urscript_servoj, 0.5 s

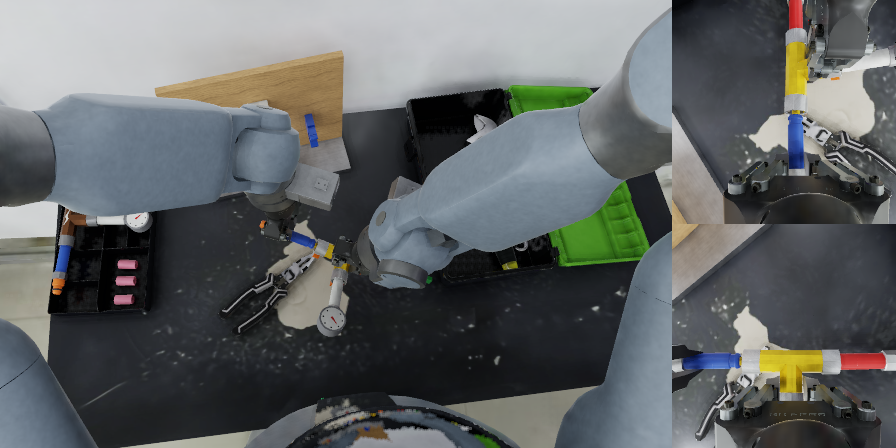R joints -114 -78 59 124 -153 13 12, 338 -25 91, 16 26 -95, -39 -87 -30, 24. L joints 116 76 -67 -105 -61 26 38, 398 60 119, -1 -3 -100, -92 40 0, 17. Camera 111 15 940, 34 -4 -94, -12 -99 0
servoj([-1.9896, -1.3572, 1.0357, 2.1715, -2.6664, 0.2296, 0.2083]) # right
rq_move(196) # right
servoj([2.0165, 1.3177, -1.1709, -1.8350, -1.0710, 0.4491, 0.6594]) # left
rq_move(212) # left

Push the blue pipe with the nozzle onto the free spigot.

servoj([-1.9901, -1.3572, 1.0368, 2.1718, -2.6675, 0.2305, 0.2022]) # right
rq_move(255) # right
servoj([2.0319, 1.3339, -1.1875, -1.8351, -1.0871, 0.4595, 0.6443]) # left
rq_move(255) # left
